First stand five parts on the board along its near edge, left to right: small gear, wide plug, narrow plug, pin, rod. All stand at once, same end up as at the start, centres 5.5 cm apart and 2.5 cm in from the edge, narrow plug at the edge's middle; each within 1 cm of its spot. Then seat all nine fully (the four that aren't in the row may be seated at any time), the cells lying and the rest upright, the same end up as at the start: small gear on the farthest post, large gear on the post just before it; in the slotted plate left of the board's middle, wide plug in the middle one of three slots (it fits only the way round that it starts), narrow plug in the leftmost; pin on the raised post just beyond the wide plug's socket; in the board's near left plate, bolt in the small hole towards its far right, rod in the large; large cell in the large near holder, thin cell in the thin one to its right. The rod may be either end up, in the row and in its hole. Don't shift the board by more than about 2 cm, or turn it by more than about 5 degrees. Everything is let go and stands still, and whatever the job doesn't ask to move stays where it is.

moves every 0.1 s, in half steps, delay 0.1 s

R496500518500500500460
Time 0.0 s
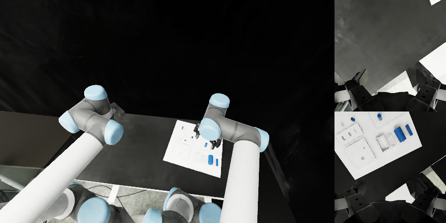C545 R552667358498600496572498430085 L429662367500600502571502430085

R493500537500500500460
R483504579500494500460
R476506606500490500460
R470514634502482500471
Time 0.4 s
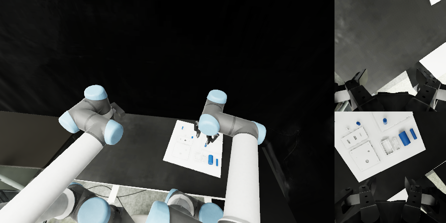C545 R550667367499600496573498431047 L429662367500600502571502430085

R469516640502478500481
R469526642502472500495
R469532640502470500500
R470546636502468498500
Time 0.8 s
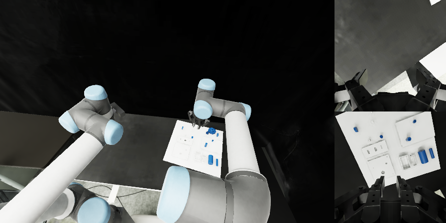C545 R545670393499600498582499443023 L429662367500600502571502430085

R470552634502470498500
R471568626502474498500
R473578622502478500500
R476598606500484500500
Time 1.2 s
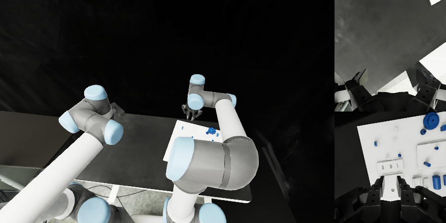C545 R540679417501600500591499458023 L429662367500600502571502430085

R479610597500488500500
R481628573500492500500
R485636559
R491630533
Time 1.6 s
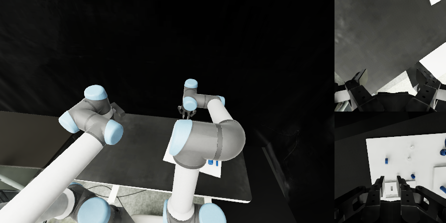C545 R537699434501600501593500464023 L429662367500600502571502430085

R494620520
R496588504
R496564500
R497534494
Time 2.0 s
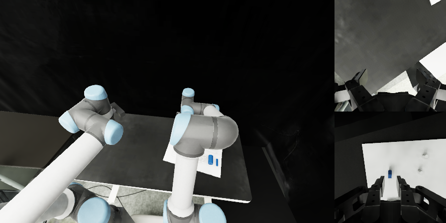C545 R536717438501600501594500465023 L429662367500600502571502430085

R497520494
R497510494
R499508494
R499508494
R498506496
R498506496
R498506496
R498508496
R498508496
R498506496
R498506496
R498506496
R497520494498502502500
R497536494498506502500
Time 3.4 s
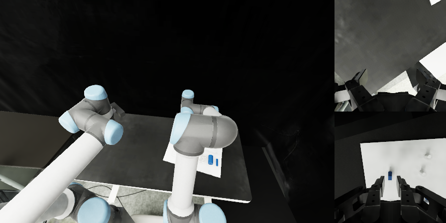C545 R536720438501600501594500465023 L429662367500600502571502430085

R497546494
R498548496
R498540496
R500532496
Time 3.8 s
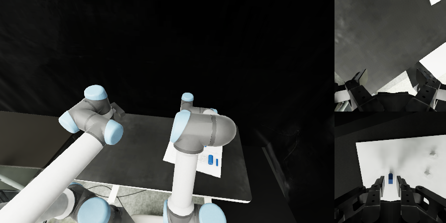C545 R535726437500600501593500463023 L429662367500600502571502430085

R498518496
R498512496
R498506496
R500506496
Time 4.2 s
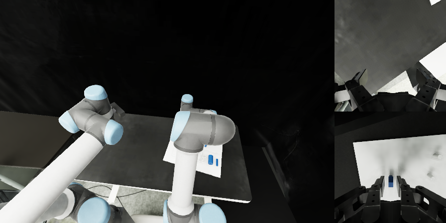C545 R535729437500600500593500463023 L429662367500600502571502430085

R500506496
R500504496
hold
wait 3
R500498500500500500478
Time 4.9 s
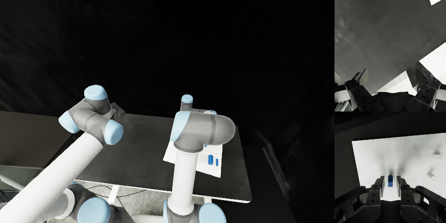C545 R535730437500600500593500463023 L429662367500600502571502430085

R500498500500500500478
R500496500500500500479
R500496500500500500493
R500478500500500500492
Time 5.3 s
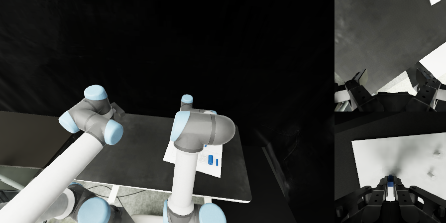C545 R535730437500600500593500463008 L429662367500600502571502430085

R500460502500500500492
R500442502
R500438504
R500456504
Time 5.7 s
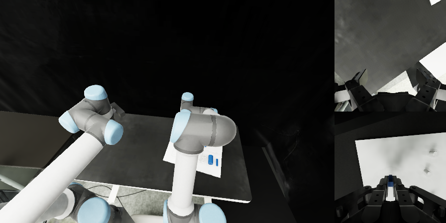C545 R535724436500600499593500463008 L429662367500600502571502430085

R500476504
R500490504
R500490504
R500492504
R500492502
R500492502
R500492502
R500492502
R500492502
R500494502
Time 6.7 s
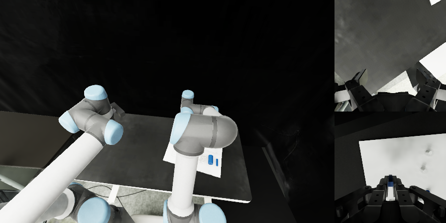C545 R535720437500600499593500463008 L429662367500600502571502430085

R500496502
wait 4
R504500480
R506500458
R512500411500498500492
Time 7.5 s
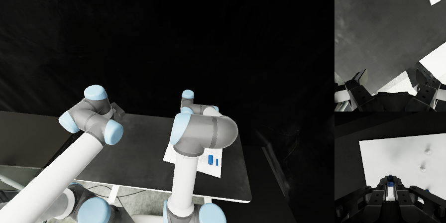C545 R536720435500600500593500463008 L429662367500600502571502430085

R515500379
R519502351500496500492
R520502347500494500492
R520502343500492500492
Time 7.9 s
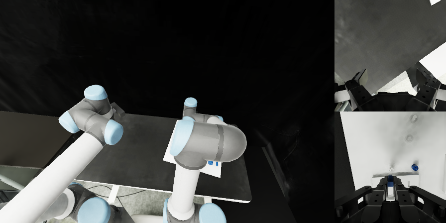C545 R538720413500600500593500464008 L429662367500600502571502430085

R520500343500492500492
R520502343
R520504343500494500492
R520514349
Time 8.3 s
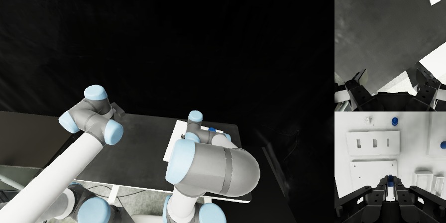C545 R542719385500600500595500468008 L429662367500600502571502430085

R519524355
R513542399
R508554438
R502546478
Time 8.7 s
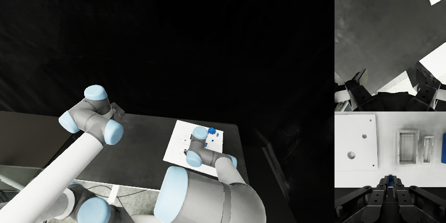C545 R545724363500600500595500470008 L429662367500600502571502430085

R501534488
R500516496
R500512496
R500506496
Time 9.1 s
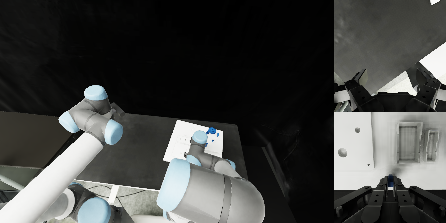C545 R545729361500600501595500470008 L429662367500600502571502430085

R500506496
R498504496
R498504496
R500504496
R500504498
R500502498
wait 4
R500502498500498500514
R500502498500498500512
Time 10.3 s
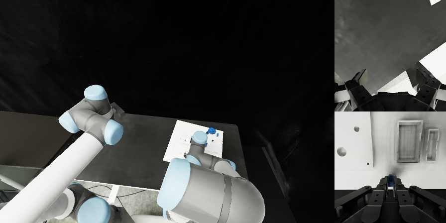C545 R545729361500600500595500470008 L429662367500600502571502430085

R500482500500500500512
R500460500
R519442532500500500509
R536442564500500500509
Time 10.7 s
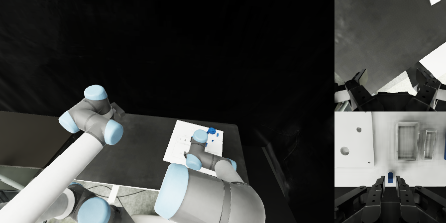C545 R545725361500600500595500470021 L429662367500600502571502430085

R561458604500500500508
R571478621
R581494632
R580498634
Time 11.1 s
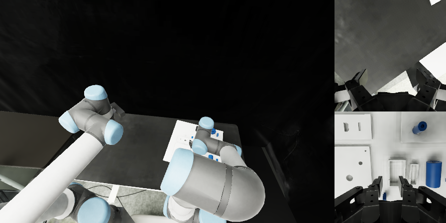C545 R556718379500600500595500470029 L429662367500600502571502430085

R581500632
R581502632
R581504632
R579506632
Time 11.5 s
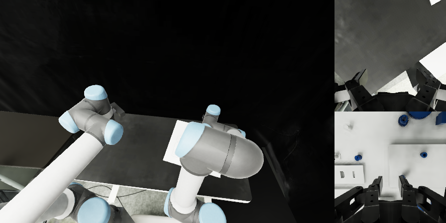C545 R570718403500600500595500470029 L429662367500600502571502430085

R572516619
R563528604
R540538564
R521542534
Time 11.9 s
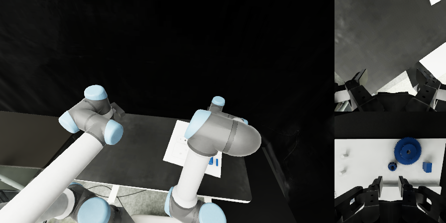C545 R582721424500600500595500470029 L429662367500600502571502430085

R505528507
R504514502
hold
hold
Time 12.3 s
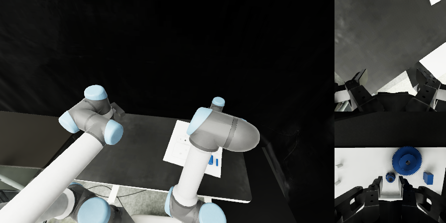C545 R584725426500600500595500470029 L429662367500600502571502430085

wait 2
R498512500
R498522500
R498526498
R498524498
R498514498
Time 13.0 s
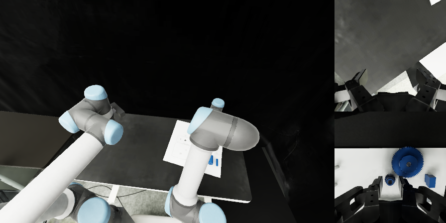C545 R584728427500600500595500470029 L429662367500600502571502430085

R498508498
R496502498
R498502498
R498502498
R498502498
R496502498
R496502498
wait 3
R500500500500500500471
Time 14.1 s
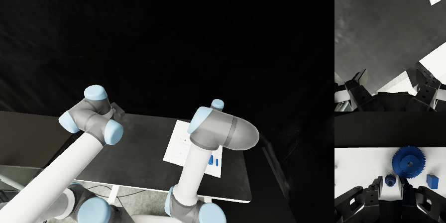C545 R584730426500600500595500470029 L429662367500600502571502430085

R500498500500500500471
R500498500500500500473
R500498500500500500487
R500478500500500500487
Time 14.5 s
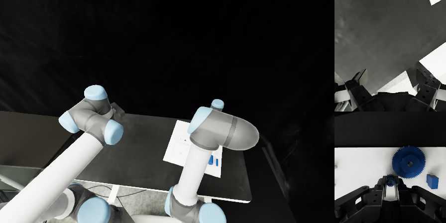C545 R584730426500600500595500470014 L429662367500600502571502430085

R500460500500500500487
R500444500
R502442502
R502458502
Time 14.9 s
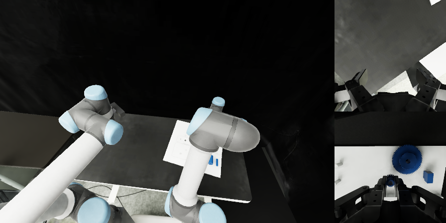C545 R584724426500600499595500470014 L429662367500600502571502430085

R502478504
R502492504
R502492504
R502494502
R502494502
R502494502
R502494502
R502494502
R502494502
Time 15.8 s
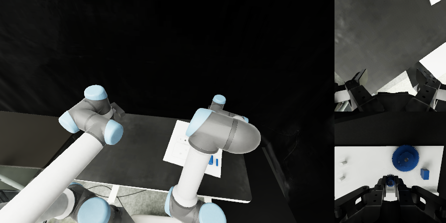C545 R584720426500600499595500470014 L429662367500600502571502430085

R502496502
hold
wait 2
R485498489
R470498475
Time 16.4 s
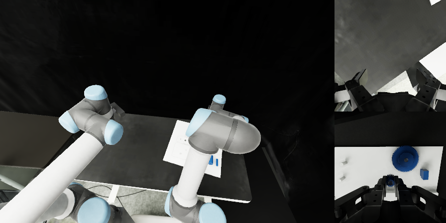C545 R584720426500600500595500470014 L429662367500600502571502430085

R435498444
R413500422
R390500404
R388502402
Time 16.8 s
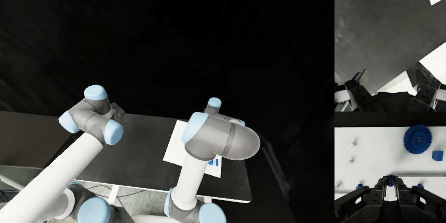C545 R572719416500600500595500470014 L429662367500600502571502430085

R385502399
R385502397
R383500397
R383502397
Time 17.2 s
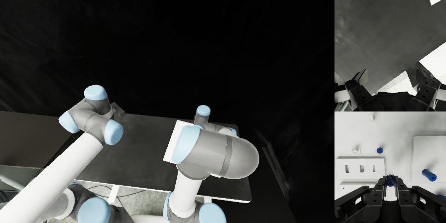C545 R552719398500600500595500470014 L429662367500600502571502430085

R383502397
R385504397
R390514402
R398526406
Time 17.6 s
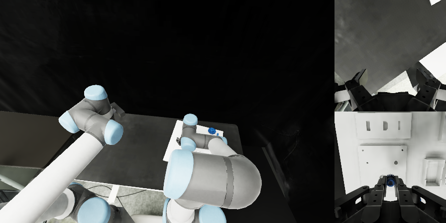C545 R531719380500600500595500470014 L429662367500600502571502430085

R429544435
R459554460
R485546487
R493532491
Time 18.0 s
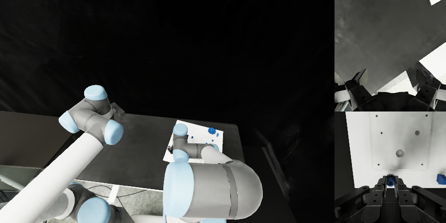C545 R519726370500600500595500470014 L429662367500600502571502430085

R498516496
R499510494
R499506494
R499506494
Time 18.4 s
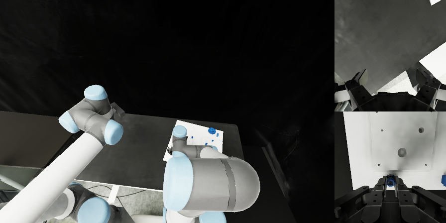C545 R519729369500600500595500470014 L429662367500600502571502430085

R498506496
R498504496
R498504496
R500504496
R500504496
R498504496
R498504496
R498504496
R500504496
R500504496
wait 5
R500500500500500500514
R500500500500500500514
R502478502500500500514
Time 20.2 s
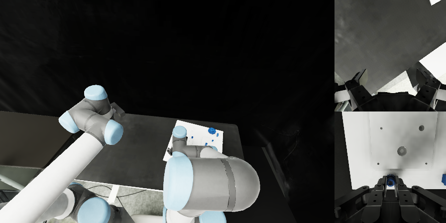C545 R519729369500600500595500470018 L429662367500600502571502430085

R504456502500500500505
R544436528
R580434551
R620450577
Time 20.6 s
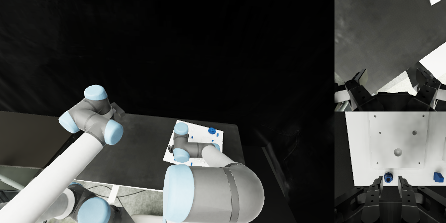C545 R523722371500600499595500470028 L429662367500600502571502430085

R629470582502498500500
R639488589502496500500
R639494589
R639498589500496498500
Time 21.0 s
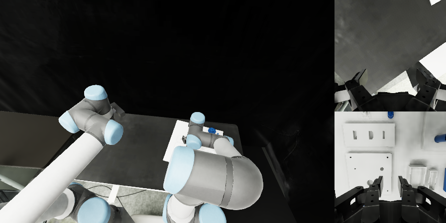C545 R546717386500600500596500471028 L429662367500600502571502430085

R639498587
R639498587500496500500
R639498587
R639500587500496500500
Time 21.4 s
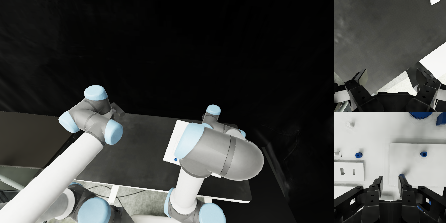C545 R568717399500600500596500473028 L429662367500600502571502430085

R639502587
R628512578
R614524570
R572534545
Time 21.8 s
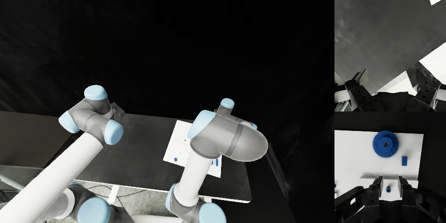C545 R595718416500600500597500475028 L429662367500600502571502430085

R540540526
R511526507
R506512503
hold
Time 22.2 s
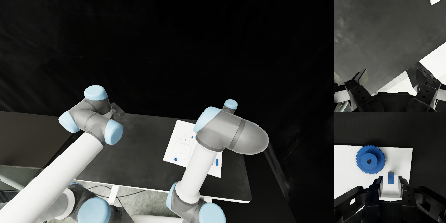C545 R602724421500600500597500475028 L429662367500600502571502430085

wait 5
R502512502
R502526500
R500534500
R498530498
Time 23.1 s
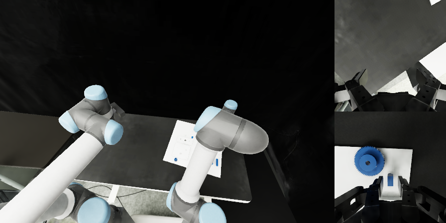C545 R603726421500600500597500475028 L429662367500600502571502430085

R498518498
R498510498
R498506498
R498506498
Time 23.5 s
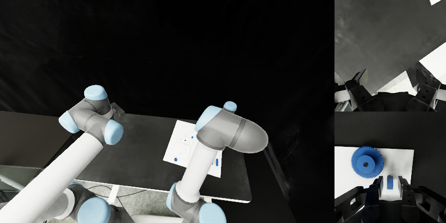C545 R603729421501600501597500475028 L429662367500600502571502430085

R498504498
hold
hold
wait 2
R500498500500502500473
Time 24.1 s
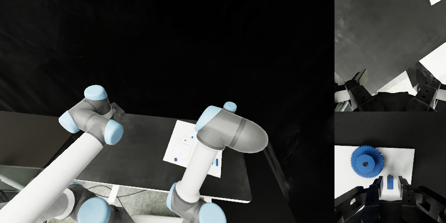C545 R603729421500600500597500475028 L429662367500600502571502430085

R500498500500502500473
R500498500500500500475
R500496502500500500490
R500478502500500500490
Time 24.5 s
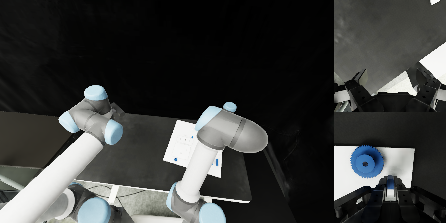C545 R603729421500600500597500474011 L429662367500600502571502430085

R500460502500500500490
R500444502
R502438502
R502456502
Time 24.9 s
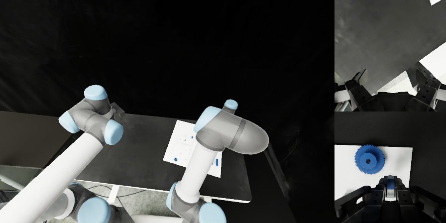C545 R602724420500600499597500474011 L429662367500600502571502430085

R502474504
R502490504
R502492504
R502492502
R502492502
R500492502
R500492502
R502492502
R502492502
R500492502
R500492502
R502492502
R489478493
R477464484
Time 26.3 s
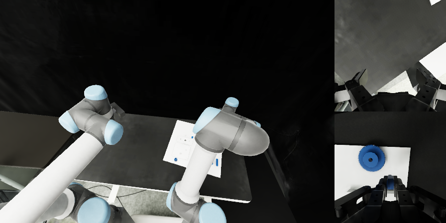C545 R602720420500600500597500474011 L429662367500600502571502430085

R436464452
R406474427
R378486405500502500490
R376490403
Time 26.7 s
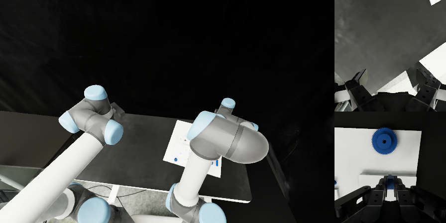C545 R590715411500600500597500474011 L429662367500600502571502430085

R372494402500504500490
R372496402
R372496402
R372496400502502500490
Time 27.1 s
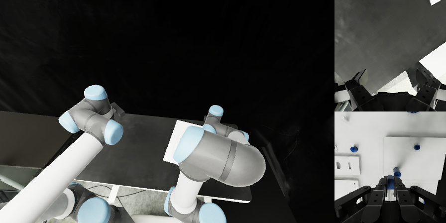C545 R567715393500600499596500472011 L429662367500600502571502430085

R374500400502504500490
R374506402
R380528407
R387544414
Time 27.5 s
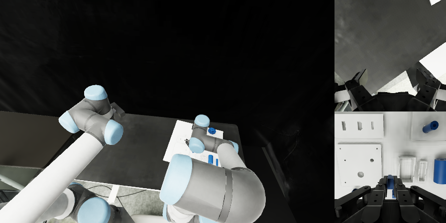C545 R545716375500600500596500471011 L429662367500600502571502430085

R425562441
R457566468
R487552491
R494532495
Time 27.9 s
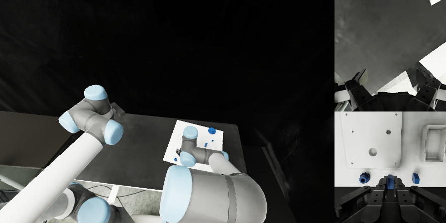C545 R532726365500600500596500471011 L429662367500600502571502430085

R500512500
R500506500
hold
hold
